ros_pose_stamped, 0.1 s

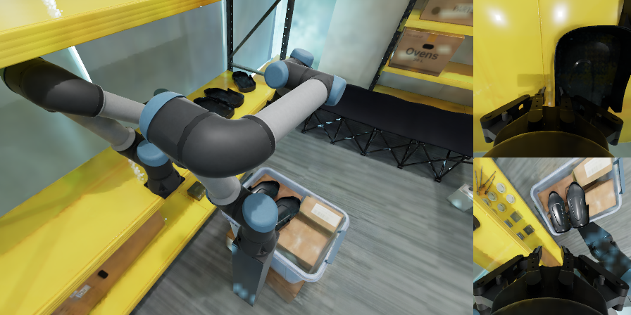R 323 -110 282, -18 20 -96, -57 -82 -7, 40. L 201 421 42, -5 15 -99, -100 4 5, 26. Camera -351 -385 848, 58 38 -72, 54 -84 0
right_pose: {position: {x: 0.3231, y: -0.1097, z: 0.2819}, orientation: {x: -0.947, y: 0.290, z: 0.114, w: 0.072}}
right_gripper: {position: 0.0400}
left_pose: {position: {x: 0.2009, y: 0.4212, z: 0.0420}, orientation: {x: -0.688, y: 0.721, z: 0.070, w: 0.035}}
left_gripper: {position: 0.0256}

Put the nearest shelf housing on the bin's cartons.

right_pose: {position: {x: 0.3230, y: -0.1096, z: 0.2816}, orientation: {x: -0.947, y: 0.290, z: 0.114, w: 0.072}}
right_gripper: {position: 0.0399}
left_pose: {position: {x: 0.2008, y: 0.4212, z: 0.0419}, orientation: {x: -0.688, y: 0.721, z: 0.070, w: 0.035}}
left_gripper: {position: 0.0400}
